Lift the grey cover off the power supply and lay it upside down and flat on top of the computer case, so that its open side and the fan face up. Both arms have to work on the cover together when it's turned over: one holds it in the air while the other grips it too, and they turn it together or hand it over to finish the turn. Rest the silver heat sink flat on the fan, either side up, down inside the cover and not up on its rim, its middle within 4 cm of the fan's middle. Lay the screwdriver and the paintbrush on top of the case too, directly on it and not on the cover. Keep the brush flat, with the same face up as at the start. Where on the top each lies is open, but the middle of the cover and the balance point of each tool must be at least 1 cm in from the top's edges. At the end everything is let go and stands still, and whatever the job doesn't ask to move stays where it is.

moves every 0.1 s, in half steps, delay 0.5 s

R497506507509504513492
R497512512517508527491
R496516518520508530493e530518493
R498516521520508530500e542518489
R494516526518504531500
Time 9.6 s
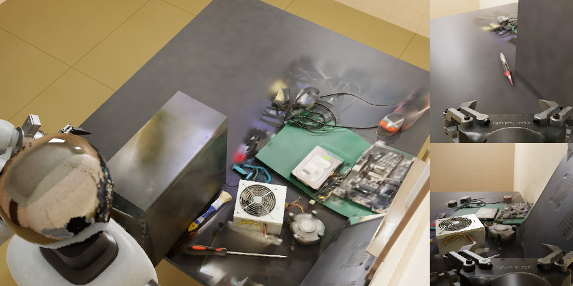C554 R535828373555525580583498444102e444776246 L411825487576556533540500408102e338799374

R496514528516506533500
R498512531516504533489
R499512533515504534489e535530504
R501512536513504535492e544532503
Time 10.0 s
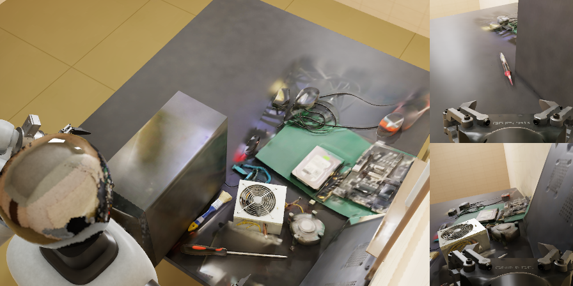C554 R535831376555526580577523440094e446778246 L411825487576556533540500408102e338799374

R496510542512500533500
R498506546510500535500
R500508547509500536500
R503502552507502534491e535554531
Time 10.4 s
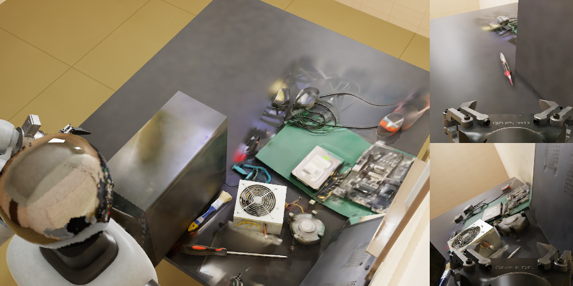C554 R534834381551530581565548441085e450784248 L411825487576556533540500408102e338799374

R506504555506502535491e544558537
R497504564501498536494
R498504566499498536500
R498500573499498536488e566566563
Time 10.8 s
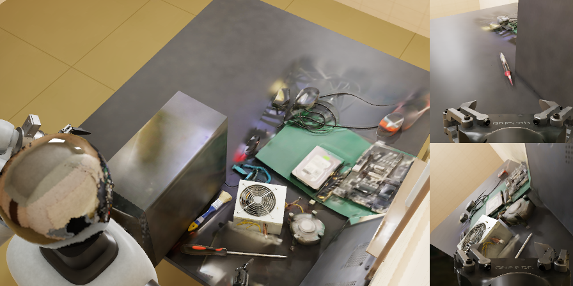C554 R533837390542537583549568445083e457793252 L411825487576556533540500408102e338799374

R500502574497500534488e584562565
R498504576492498530491
R495504575493498527500
R499498563495500521500e572532559
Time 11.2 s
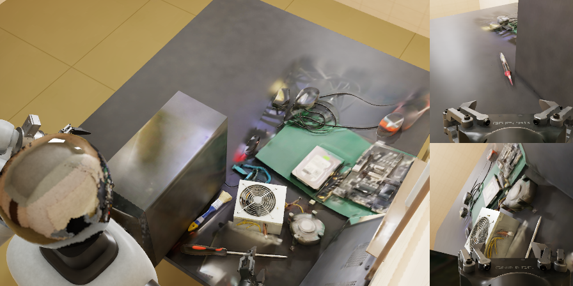C554 R532839401530547583527579445075e464804261 L411825487576556533540500408102e338799374

R498502548495500514488e576516534
R500508537493498507488
R497506534496498508491
R498504528497500507500e536508526
